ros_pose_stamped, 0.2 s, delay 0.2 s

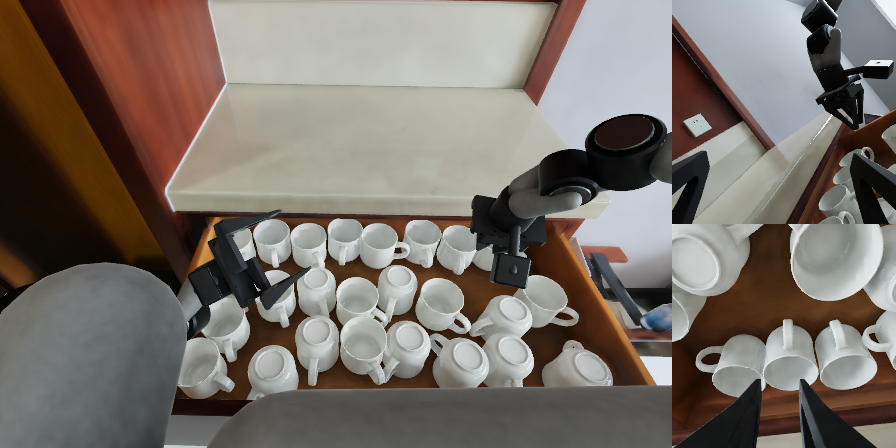R 429 -212 191, 22 -4 -98, 26 97 2, 24. L 369 116 271, 25 -89 38, -63 -45 -63, 87. Base. Camera 64 57 624, 70 -2 -72, -1 -100 1
right_pose: {position: {x: 0.4294, y: -0.2116, z: 0.1909}, orientation: {x: 0.132, y: 0.985, z: -0.007, w: 0.110}}
right_gripper: {position: 0.0239}
left_pose: {position: {x: 0.3694, y: 0.1160, z: 0.2712}, orientation: {x: 0.289, y: -0.475, z: 0.801, w: 0.221}}
left_gripper: {position: 0.0871}
base: {forward: 0.0000, left: 0.0000, turn_left: 0.000}

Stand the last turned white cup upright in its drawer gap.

right_pose: {position: {x: 0.4287, y: -0.2138, z: 0.1892}, orientation: {x: 0.136, y: 0.985, z: -0.010, w: 0.108}}
right_gripper: {position: 0.0236}
left_pose: {position: {x: 0.3693, y: 0.1159, z: 0.2711}, orientation: {x: 0.290, y: -0.475, z: 0.801, w: 0.221}}
left_gripper: {position: 0.0881}
